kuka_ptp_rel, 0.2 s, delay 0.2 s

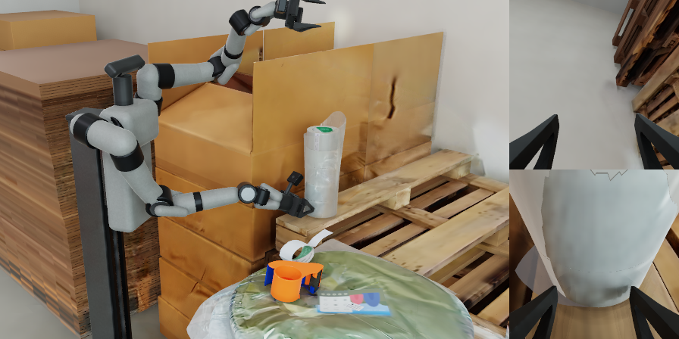R joints 9 -25 -35 -83 -33 27 -27, 513 271 36, 52 76 -39, 83 -56 1, 60. L joints -75 48 -17 -113 -15 50 -49, 558 187 699, 100 -5 -8, -9 -25 -96, 64. Camera 1008 -1587 874, -32 88 -34, 94 35 0

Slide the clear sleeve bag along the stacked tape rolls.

R: PTP_REL {A1 -2.29, A2 -4.90, A3 2.73, A4 8.68, A5 -1.45, A6 -3.41, A7 1.89}
L: GRIP(63.8)
